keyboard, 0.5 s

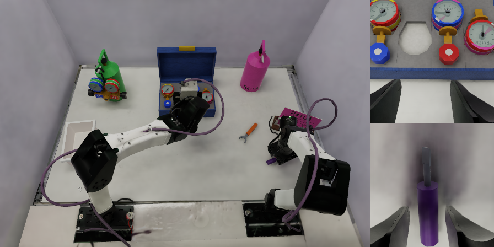R 386 914 394, 32 94 14, 39 0 -92, 34. L 12 748 549, -2 35 94, 100 0 2, 45. Camera 939, 0 85 52, 100 0 0

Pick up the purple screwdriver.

R> a1 s3 k1 L> x1
